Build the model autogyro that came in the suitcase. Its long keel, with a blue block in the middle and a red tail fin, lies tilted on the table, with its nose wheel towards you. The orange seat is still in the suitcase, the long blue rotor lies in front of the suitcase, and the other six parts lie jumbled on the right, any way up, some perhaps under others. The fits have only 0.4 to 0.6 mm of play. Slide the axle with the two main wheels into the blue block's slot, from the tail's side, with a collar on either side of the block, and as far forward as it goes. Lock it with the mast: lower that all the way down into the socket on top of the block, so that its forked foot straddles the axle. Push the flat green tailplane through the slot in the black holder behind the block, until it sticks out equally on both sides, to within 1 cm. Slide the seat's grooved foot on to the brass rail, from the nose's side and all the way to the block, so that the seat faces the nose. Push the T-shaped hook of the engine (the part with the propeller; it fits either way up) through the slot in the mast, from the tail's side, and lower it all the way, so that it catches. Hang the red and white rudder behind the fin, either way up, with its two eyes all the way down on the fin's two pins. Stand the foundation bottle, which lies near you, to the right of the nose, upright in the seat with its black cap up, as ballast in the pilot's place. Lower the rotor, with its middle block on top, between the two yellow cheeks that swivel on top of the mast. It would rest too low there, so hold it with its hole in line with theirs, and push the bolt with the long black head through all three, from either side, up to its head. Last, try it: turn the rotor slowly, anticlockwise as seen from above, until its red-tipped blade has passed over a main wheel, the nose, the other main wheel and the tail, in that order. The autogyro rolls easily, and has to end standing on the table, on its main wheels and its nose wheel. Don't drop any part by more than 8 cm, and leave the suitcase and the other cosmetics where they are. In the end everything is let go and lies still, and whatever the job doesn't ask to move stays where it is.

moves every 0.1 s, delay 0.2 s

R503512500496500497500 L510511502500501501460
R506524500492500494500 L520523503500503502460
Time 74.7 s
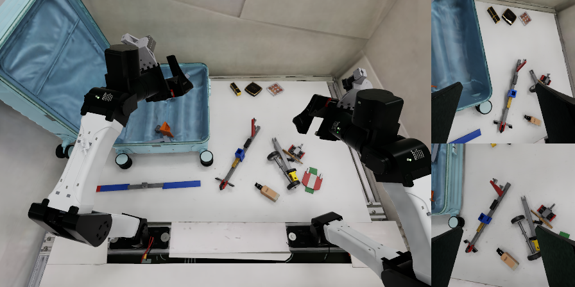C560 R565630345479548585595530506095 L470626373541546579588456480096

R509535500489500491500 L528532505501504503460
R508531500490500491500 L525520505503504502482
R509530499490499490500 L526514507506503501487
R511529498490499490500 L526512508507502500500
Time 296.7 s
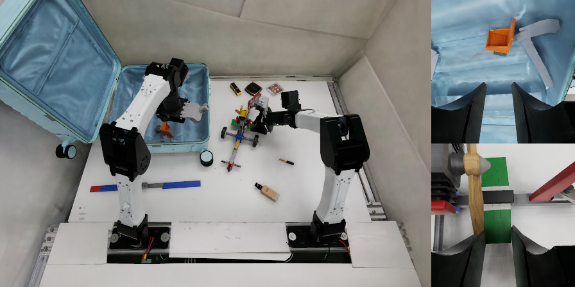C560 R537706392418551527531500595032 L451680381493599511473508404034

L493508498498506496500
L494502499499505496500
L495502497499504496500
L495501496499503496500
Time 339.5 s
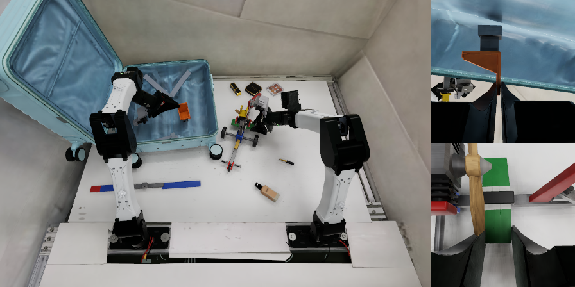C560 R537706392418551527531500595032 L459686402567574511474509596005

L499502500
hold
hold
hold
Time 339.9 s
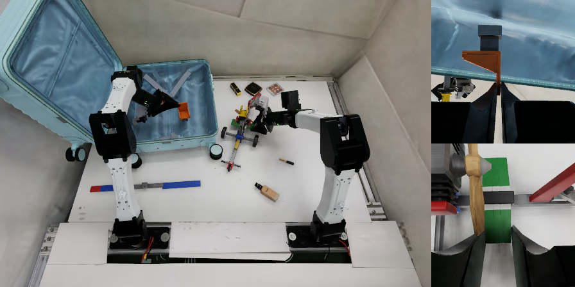C560 R537706392418551527531500595032 L458686402566575511474508596005

L497503502500500501496
L496506504501499502496
L495508506502499503496
L495508506502499503496
L495510507502499503496
L496512507502499504496
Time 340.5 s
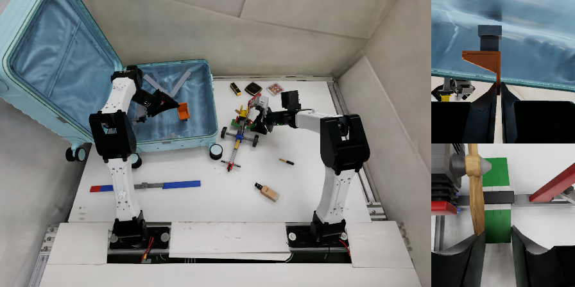C560 R537706392418551527531500595032 L458687402564576512474507596005

L496513508502499504496
L497513507502499504496
L498512505
L499511504
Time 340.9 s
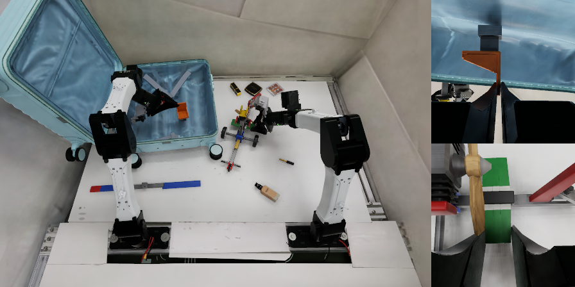C560 R537706392418551527531500595032 L457688404561578514473504596005

L500511502
L501510501
L501510501
L501510500
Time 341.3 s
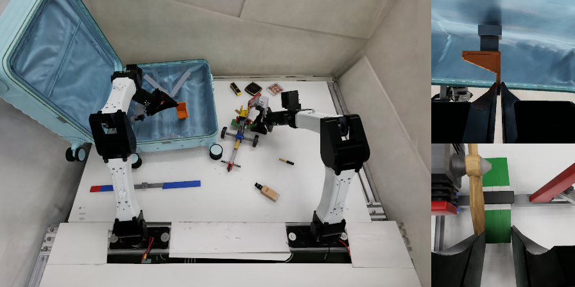C560 R537706392418551527531500595032 L456688405560578515473502596005

L501508500
L500507500
L500507499
L500506499
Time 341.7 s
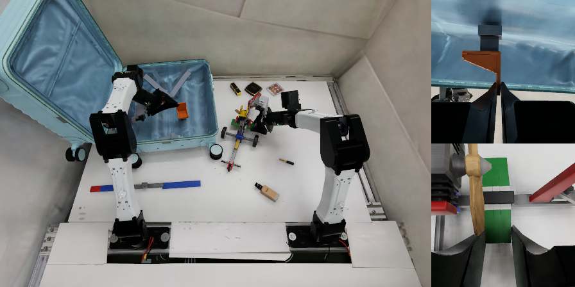C560 R537706392418551527531500595032 L457689405560578515473502596005

L499506499
L498506499
L498506499
L498506499
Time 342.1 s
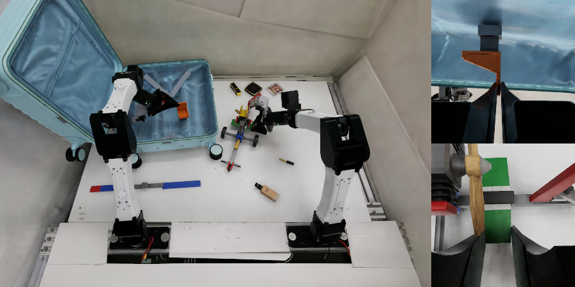C560 R537706392418551527531500595032 L457689405561578516473502596005

L498505499
L498505499
L499505499
L499505499
L499504499
L499504499
L499504499
L499504500
L499504500
L499504500
L499504500
L499504500
L499504500
L499504500
L499507500
L499510500
L499511500
L499513499
L499516498
L498517498
L498519498498500502496
L498518498498500503496
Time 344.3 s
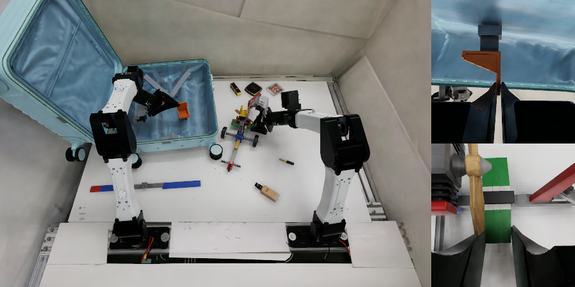C560 R537706392418551527531500595032 L457689405563576516473502596005

L497518498497500504496
L497518498497500504496
L497518498497500504496
L497518498497500504496
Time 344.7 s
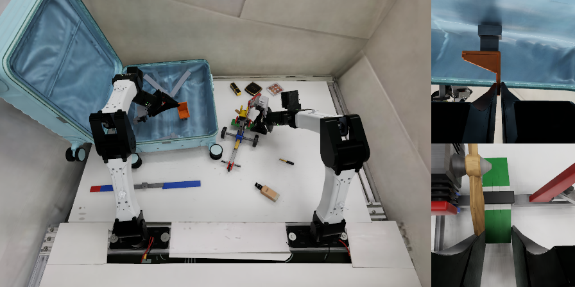C560 R537706392418551527531500595032 L457689405564575516473502596005

L497518498497500504496
L497518498497500504496
L497518498497500504496
L497518498497500504496
L497518498497500504496
L497518498497500504496
L497518498497500504496
L497518498497500504496
L496510499498500504496
L496502499498499503496
L496494499
L496486500500499502496
L496474498502499502496
L496462495504499501496
L497447489508499501496
L498432483512499500496
L506420473515501500496
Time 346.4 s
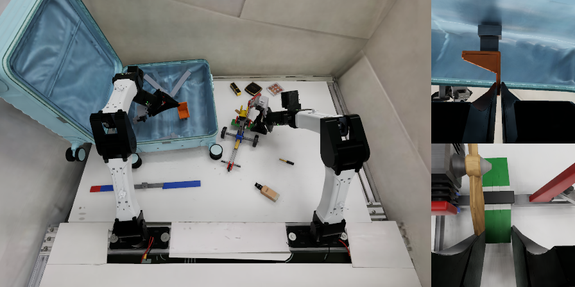C560 R537706392418551527531500595032 L457689405562576516473502596005

L508423478515502497496
L517419475517504495496
L525428472514507494496
L533437463511510494496
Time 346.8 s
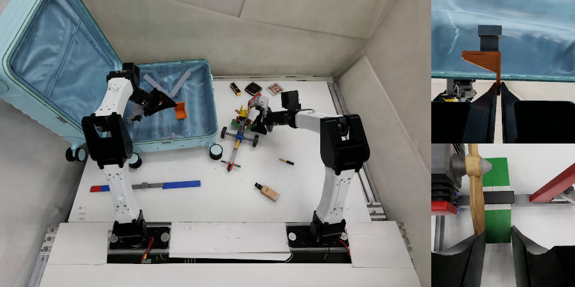C560 R537706392418551527531500595032 L456680399557580519472497596005

L535437464510511494496
L536440460509512494496
L534444457507512493496
L534448453505512493496
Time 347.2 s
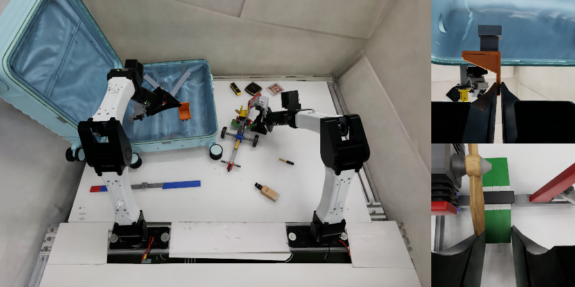C560 R537706392418551527531500595032 L464672391558580517480494598005

L527452462506510493496
L527453461506510493496
L527454458505511493496
L529455452504512493496
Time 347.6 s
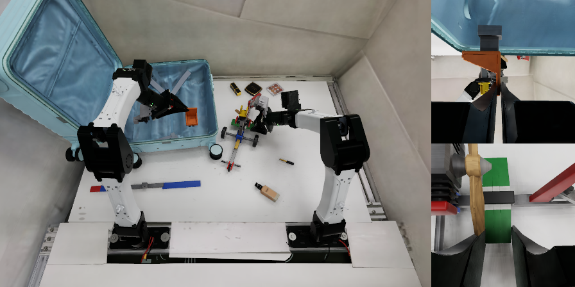C560 R537706392418551527531500595032 L471668382558580511487496599005

L525456460505510492496
L523461458505510492496
L522466456505511492496
L523470451504512492496
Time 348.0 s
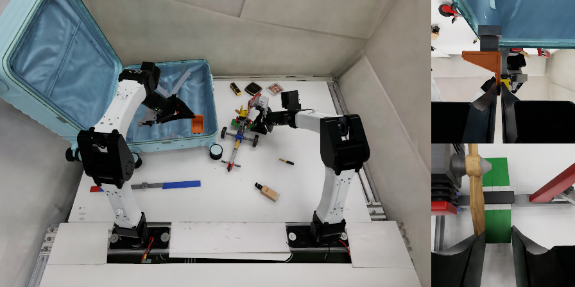C560 R537706392418551527531500595032 L478666372558581504496498600005

L526477441500514492496
L529485431495515492496
L531492423490516491496
L526490431488514491495
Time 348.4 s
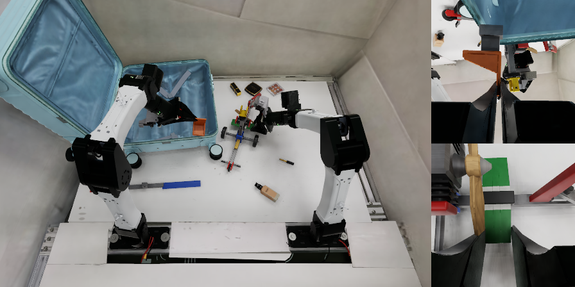C560 R537706392418551527531500595032 L480665367556582509503487599006

L520488441486511492494
L517493438485512492494
L517497432485513492494
L518501423485514492494
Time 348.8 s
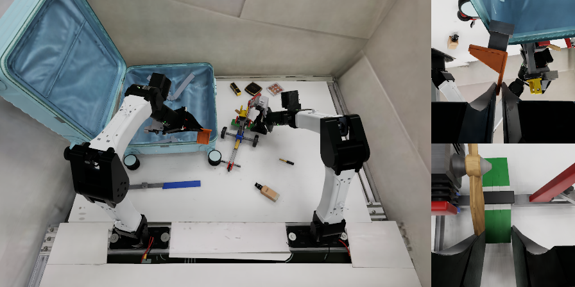C560 R537706392418551527531500595032 L485669359556583505510487599007

L516495429485513492494
L514493436483511493494
L513500433482512494493
L513508426481514495493
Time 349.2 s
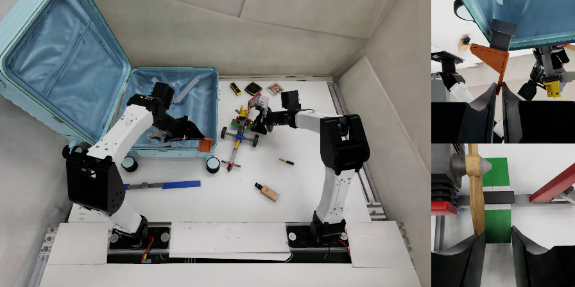C560 R537706392418551527531500595032 L486671352557582504515485598008

L513508427481513495493
L513515420477515496493
L511515424473514497493
L509514429472513498493
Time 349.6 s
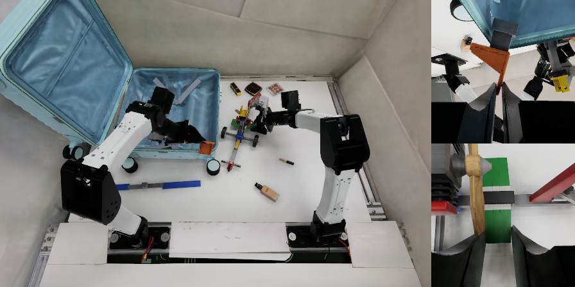C560 R537706392418551527531500595032 L488671349558581508518477596008

L507523423471513500493
L506524424470513500493
L506523425470512500493
L505523427467512501493
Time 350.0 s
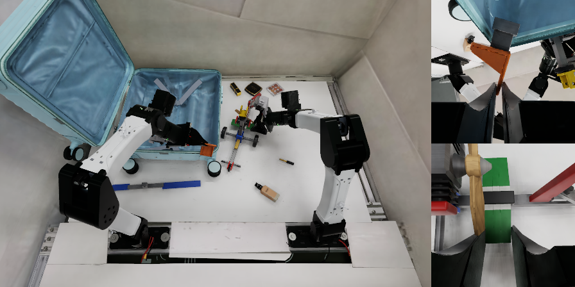C560 R537706392418551527531500595032 L489671347560579510520472594008

L503523429466511502493
L502523430466510503492
L501523430466510503492
L501523430466510503492
